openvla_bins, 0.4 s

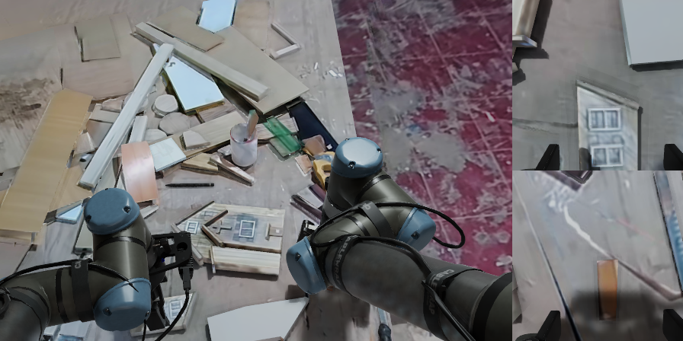R 154 181 1062, 0 65 76, 97 18 -15, 87. L -175 251 1008, 14 63 76, 16 75 -65, 87. Camera 990, 0 -64 -77

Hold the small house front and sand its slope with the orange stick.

134 116 114 128 128 128 255 122 116 114 128 128 128 254
